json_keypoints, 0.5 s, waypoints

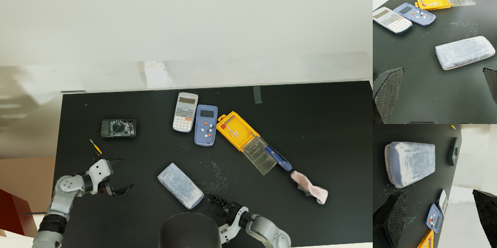R 186 -73 104, 53 76 -38, 30 26 92, 63. L 271 181 151, 36 -81 -47, -91 -42 2, 81. Camera 12 22 1060, 41 -3 -91, -3 -100 2
{"right": {"points": [123.2, -164.1, 150.3, 174.0, -83.7, 66.1, 198.6, -62.2, 142.5]}, "left": {"points": [227.2, 277.6, 207.4, 224.8, 159.7, 152.1, 316.8, 202.2, 150.4]}}

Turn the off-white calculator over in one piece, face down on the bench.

{"right": {"points": [122.4, -167.0, 152.9, 174.0, -85.8, 69.8, 198.1, -65.0, 147.5]}, "left": {"points": [227.3, 277.3, 207.4, 224.3, 159.3, 152.0, 317.2, 202.0, 150.3]}}
